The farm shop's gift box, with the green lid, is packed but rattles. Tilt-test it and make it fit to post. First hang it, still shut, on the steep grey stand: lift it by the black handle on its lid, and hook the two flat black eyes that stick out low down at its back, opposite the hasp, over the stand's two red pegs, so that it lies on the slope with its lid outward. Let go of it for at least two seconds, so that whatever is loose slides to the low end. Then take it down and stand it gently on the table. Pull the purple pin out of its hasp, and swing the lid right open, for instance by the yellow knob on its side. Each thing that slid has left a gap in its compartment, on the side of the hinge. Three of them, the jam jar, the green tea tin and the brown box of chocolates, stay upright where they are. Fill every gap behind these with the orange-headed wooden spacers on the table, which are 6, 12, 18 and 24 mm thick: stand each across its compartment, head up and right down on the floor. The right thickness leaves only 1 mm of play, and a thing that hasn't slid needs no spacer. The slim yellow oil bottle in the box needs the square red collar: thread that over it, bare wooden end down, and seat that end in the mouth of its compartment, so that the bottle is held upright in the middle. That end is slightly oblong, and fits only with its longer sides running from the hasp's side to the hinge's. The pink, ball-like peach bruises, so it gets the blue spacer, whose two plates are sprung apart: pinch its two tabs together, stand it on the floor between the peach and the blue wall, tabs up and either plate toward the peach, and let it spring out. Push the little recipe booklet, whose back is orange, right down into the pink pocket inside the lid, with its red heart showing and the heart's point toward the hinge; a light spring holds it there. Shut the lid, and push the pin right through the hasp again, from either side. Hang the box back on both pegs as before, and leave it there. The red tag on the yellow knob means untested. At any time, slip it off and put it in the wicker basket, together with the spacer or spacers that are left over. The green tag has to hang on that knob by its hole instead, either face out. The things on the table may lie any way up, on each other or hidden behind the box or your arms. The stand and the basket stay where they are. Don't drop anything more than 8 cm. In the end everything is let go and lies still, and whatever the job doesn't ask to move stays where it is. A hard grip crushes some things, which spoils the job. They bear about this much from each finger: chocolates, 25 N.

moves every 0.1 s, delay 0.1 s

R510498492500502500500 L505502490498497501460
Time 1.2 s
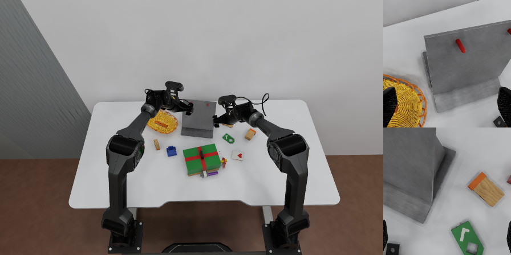C558 R539729402479590539595510529100 L491716412534583544591483462100

R520495485500504499500 L509505480497494502460
R536490472500508499500 L517508463495488503460
R548482465501511499500 L524507453494485504471
R556478459501512499500 L527507445493481505484
R558478457501513498500 L527508441492480505495
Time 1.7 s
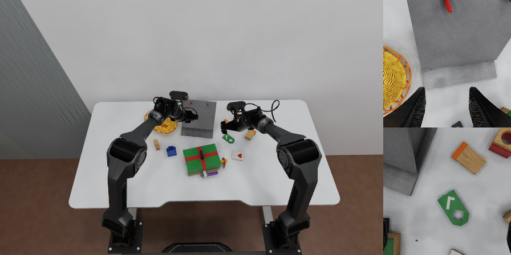C558 R551728390483592536597509521100 L496721398523589540596486476040

R555480458501512498500 L526509438491478506500
R552482460501511498500 L525511436490478506500
R544485466501509499500 L522510441491479506500
R537488471500507499500 L520509445492481506500
R527491478500505499500 L516507455494484505500
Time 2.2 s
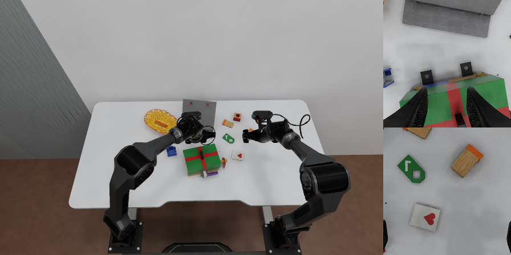C558 R572721373492592539600507504100 L507726373505595532600493505037

R519493483500504499500 L513507462494486505500
R511495489 L509506472496490504500
R506496494 L507504480497492503500
R503497497 L504501489499495502500
R502497498 L502499496
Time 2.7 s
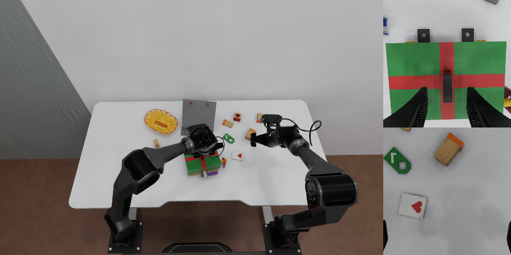C558 R578719368494592539600507500100 L513728359496597526598499521037

R502497498
R502497498
R502498499
hold
hold
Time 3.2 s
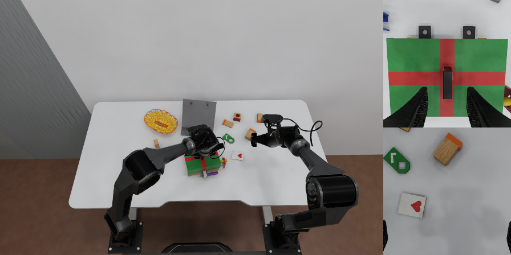C558 R578718368494592539600507500100 L513728359495597525597499523037

hold
hold
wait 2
L499509503500501500500
L497517506
L497521507
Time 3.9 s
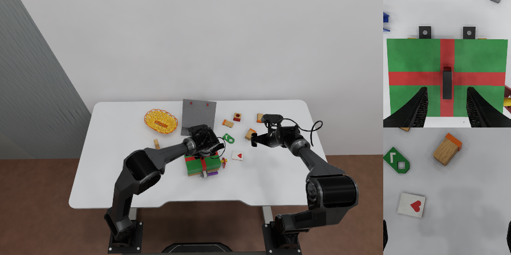C558 R578718368494592539600506500100 L513729359494596526597500523037

L497521507
L498516507
L498512505
L498508504
L498505502
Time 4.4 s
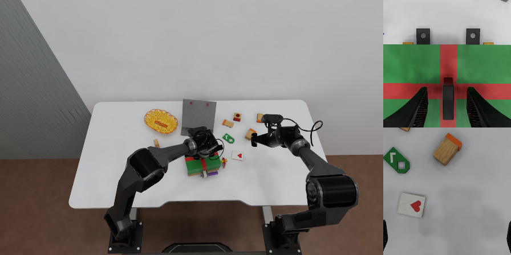C558 R578718368494592539600506500100 L512735361493597525597501522037

L498504502
L498503502
L498503502
L498503502
L499502501500501500462
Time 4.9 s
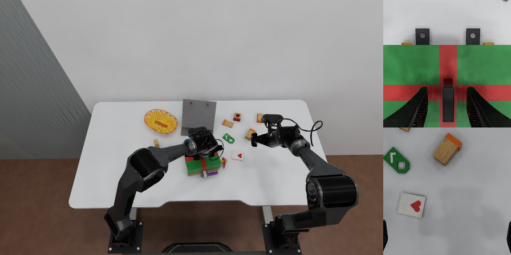C558 R578718368494592539600506500100 L512736361494597525598500522037

L499501501500501500462
L500501500500501500478
L500501500500500500491
L500500500500500500491
L500501500500500500491
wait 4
L500488499
L500477499
L500464501501504494491
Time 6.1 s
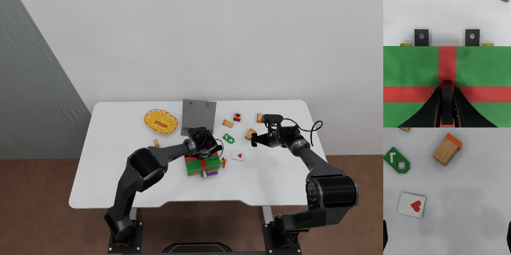C558 R578718368494592539600506500100 L512736361494597525598500522010

L501451503503507488491
L504445506507515482491
L506446508510522479491
L508453510514527481491
L509458511516529484491
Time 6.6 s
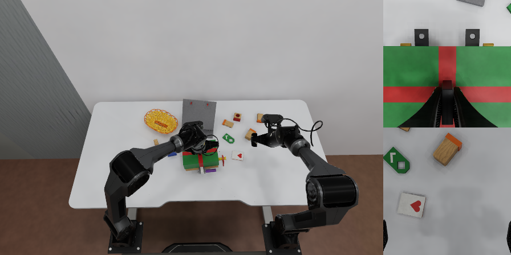C558 R578718368494592539600506500100 L510724362511595528599487503010

L510461512520528487491
L510461513522527488491
L509459517525523488491
L509457520527519487491
L507456526529512485491
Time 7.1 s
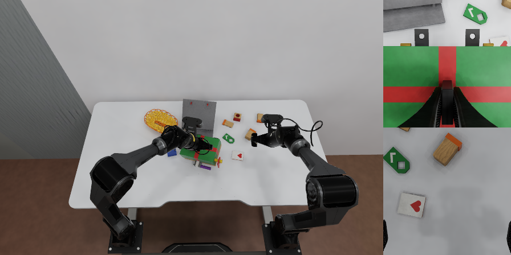C558 R578718368494592539600506500100 L509717365535586538590481462010

L506455530530505483491
L509460534529499482491
L512464537528494481491
L505467539528489484491
L497471540528486487491
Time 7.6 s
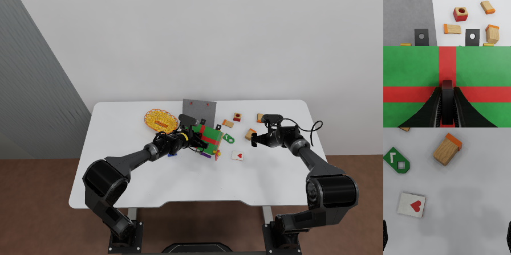C558 R578718368494592539600506500100 L510713374548564559585482450010

L494480538525480489491
L495487536521476487491
L498495531520475489491
L499499527520474491491
L499498521520478498491
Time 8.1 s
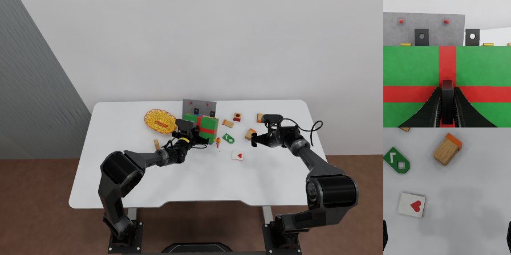C558 R578718368494592539600506500100 L507719385534544583594486469010

L499496517520482503491
L501487515518488505491
L503480513517491505491
L505474511514494501491
L506471509511496498491
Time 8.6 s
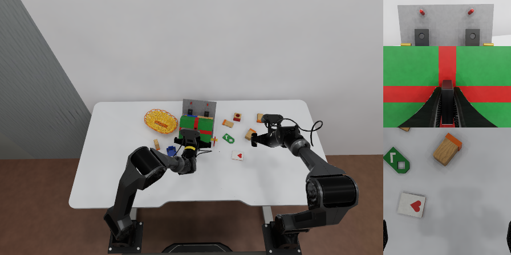C558 R578718368494592539600506500100 L505729388514534593599502484010

L506470508509498495491
L506470508509498494491
L506471508508498494491
L506471508508498494491
L505475506507499495491
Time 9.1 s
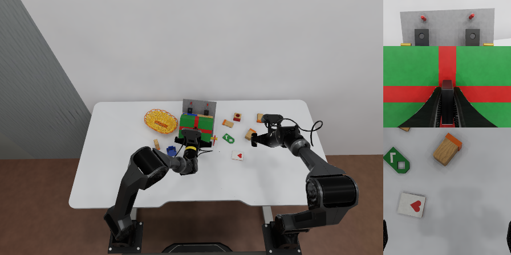C558 R578718368494592539600506500100 L506727389512531594599503486010

L503481504505499496491
L501489502503499497491
L501495501
hold
hold
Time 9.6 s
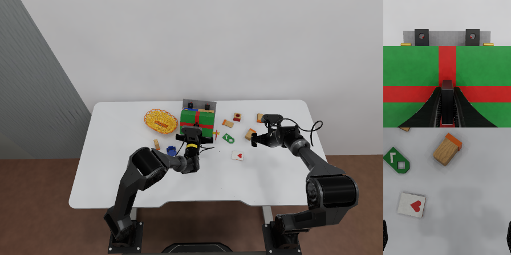C558 R578718368494592539600506500100 L507721391512525596599500487010

hold
L500502502
L500504504499500501491
L500505505
L500507506
L499510507498500502491
L499511505498500502491
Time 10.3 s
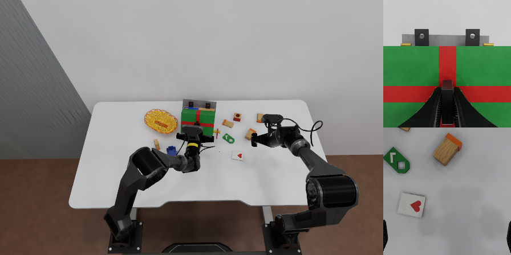C558 R578718368494592539600506500100 L508720392512524596599499488010

L499510503498501502491
L499509502498501502491
L499508501498501502491
L500508501498501502491
L500508501498501502491
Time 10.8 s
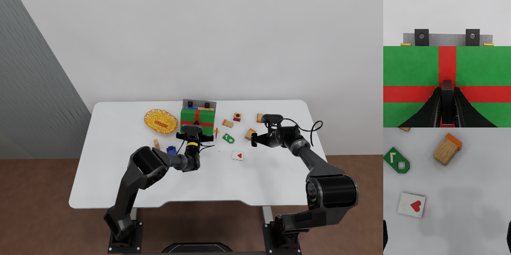C558 R578718368494592539600506500100 L507721393512524596599499488010

L500506501
L500504500
hold
hold
hold
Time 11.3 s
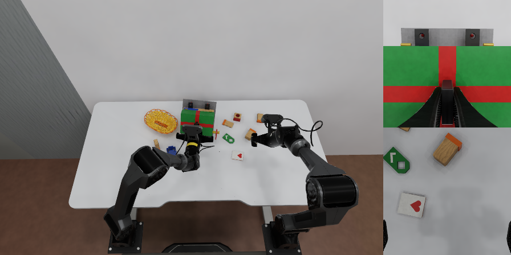C558 R578718368494592539600506500100 L507723393512526596599500488010

hold
L500501502
L500501503
L500501502
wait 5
L501502504
L502503507
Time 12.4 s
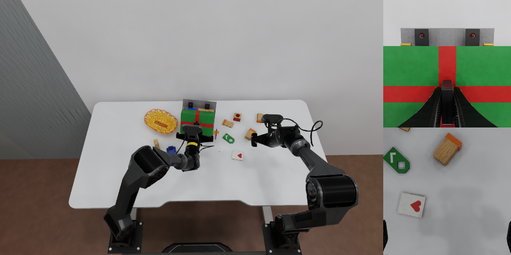C558 R578718368494592539600506500100 L507723394512526596599500488010

L502504508
L502504505
L501503505
L502503506
L502503507
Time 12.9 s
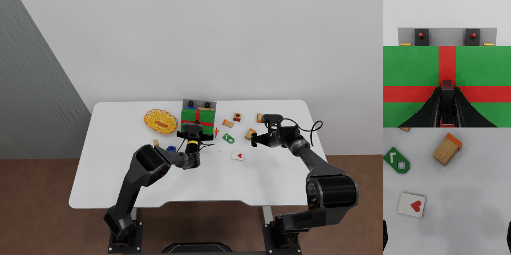C558 R578718368494592539600506500100 L508725397512526596599500488010

L501502504
L501501502
hold
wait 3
L500500500500500500522
L500500500500500500522
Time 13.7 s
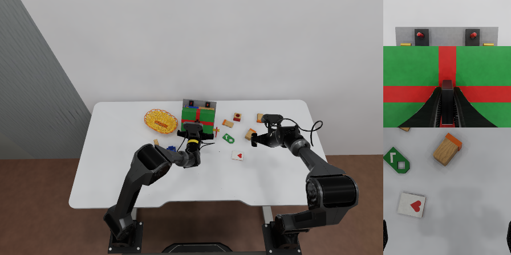C558 R578718368494592539600506500100 L508725398512526596599500488012

L500501499499500500516
L498510496497500501500
L498513496496500502500
L498513496496500502500
L498512496496500502500
L498511497497500501500
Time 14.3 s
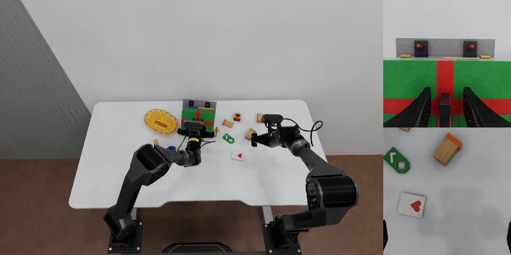C558 R578718368494592539600506500100 L509722399512523597599499488031

L499508498
L500505499
L500503499
hold
hold
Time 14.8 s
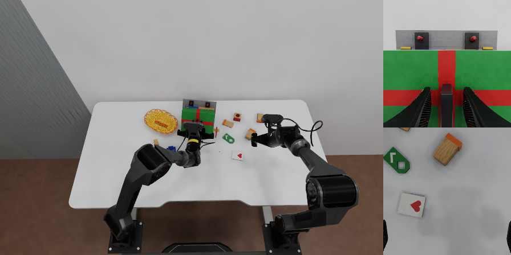C558 R578718368494592539600506500100 L508725398512525596599500488031

hold
hold
hold
hold
hold
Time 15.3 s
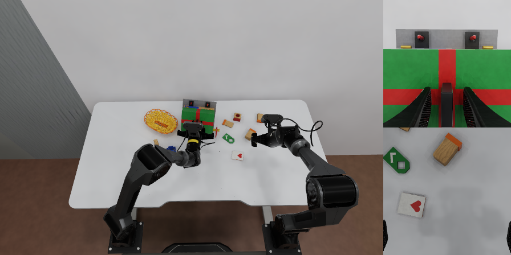C558 R578718368494592539600506500100 L508725398512525596599500488031

hold
hold
hold
hold
hold
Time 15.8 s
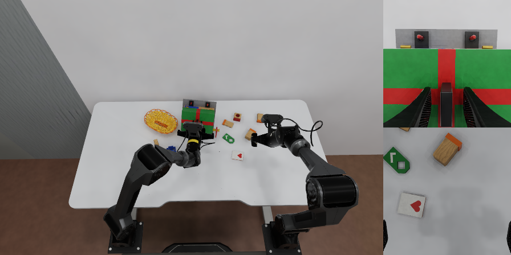C558 R578718368494592539600506500100 L508725398512525596599500488031

hold
hold
hold
hold
hold
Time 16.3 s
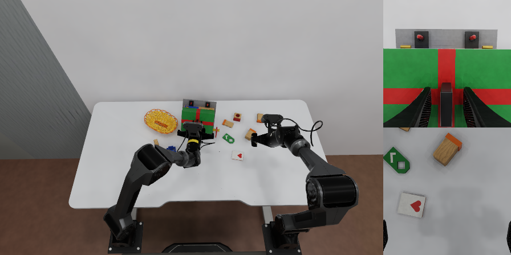C558 R578718368494592539600506500100 L508725398512525596599500488031

hold
hold
hold
L499501500
L498504499500501501500
L499503500
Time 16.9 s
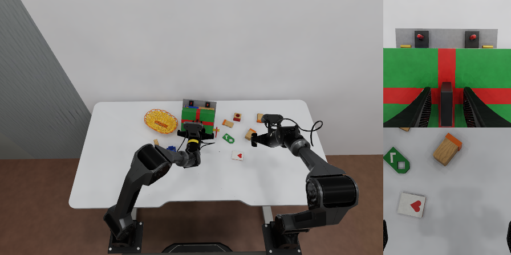C558 R578718368494592539600506500100 L508725398512525596599500488031

hold
L500499502
L500498502
L500498502
L499498501
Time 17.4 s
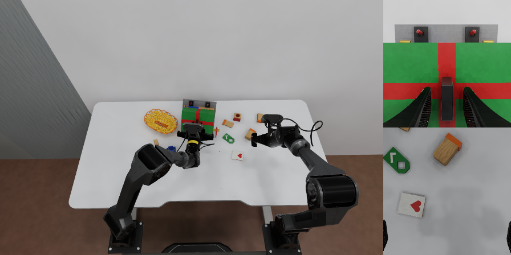C558 R578718368494592539600506500100 L508726398512526596599500487031

L499498501501500500469
L499499501500500500469
L499499501500500500484
L500500500500500500491
L501500500500500500491
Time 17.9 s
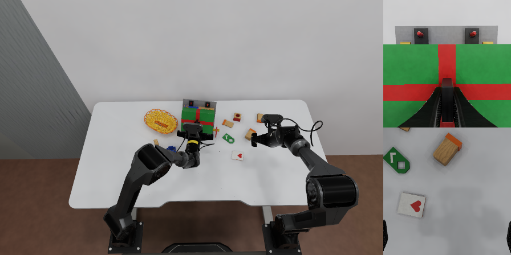C558 R578718368494592539600506500100 L508726398512525596599501487010

L501500500500500500491
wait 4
L499496495
L499492489
L497488481
L497485475
L498479473495504494491
L499474473491508489491
L502469478487513487491
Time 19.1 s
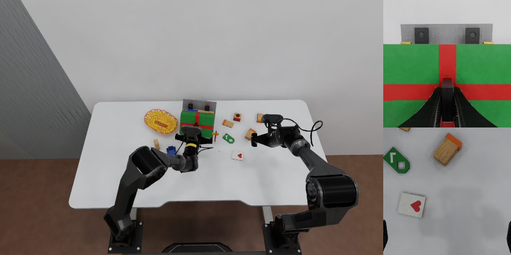C558 R578718368494592539600506500100 L506724390515531594599499484010

L506458485489517486491
L507456486491520492491
L507459483492521498491
L507467478492522504491
L508473473492522506491
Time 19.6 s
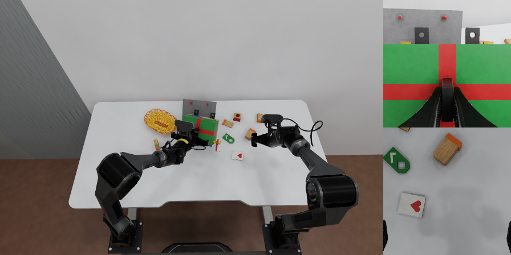C558 R578718368494592539600506500100 L507717381540550577591485462010

L509478471489519507491
L510480471488516507491
L510484473485508506491
L509489474482502505491
L508493478480494504491
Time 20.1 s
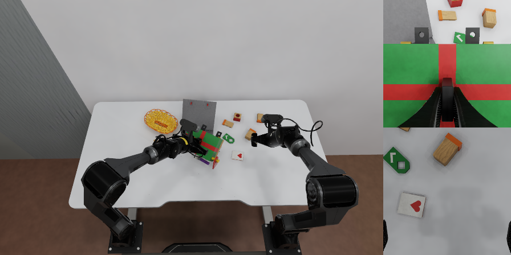C558 R578718368494592539600506500100 L509717366547573550582485445010

L508495481480489503491
L509498486481482503491
L508501489482478503491
L507502491484475505491
L506503493486474506491
